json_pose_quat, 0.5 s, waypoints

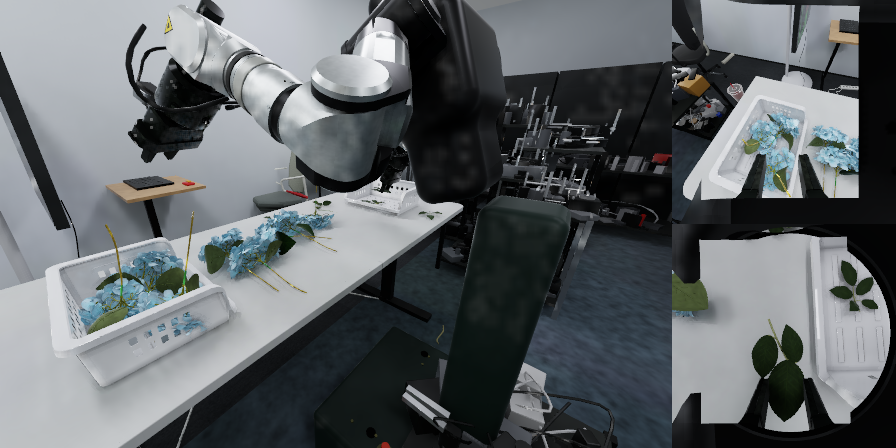R 320 -366 152, 41 0 -91, 1 -100 1, 36. L 312 515 388, 73 23 -64, 29 -96 0, 35. Camera -301 685 451, 62 -70 -37, -75 -66 0
{"right": {"position": [0.320, -0.366, 0.152], "rotation": [0.002, 0.978, 0.004, 0.209], "gripper": 0.036}, "left": {"position": [0.312, 0.515, 0.388], "rotation": [0.065, -0.896, -0.134, -0.418], "gripper": 0.035}}

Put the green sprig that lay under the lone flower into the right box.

{"right": {"position": [0.364, -0.442, 0.146], "rotation": [0.069, 0.933, -0.281, 0.216], "gripper": 0.000}, "left": {"position": [0.312, 0.515, 0.389]}}
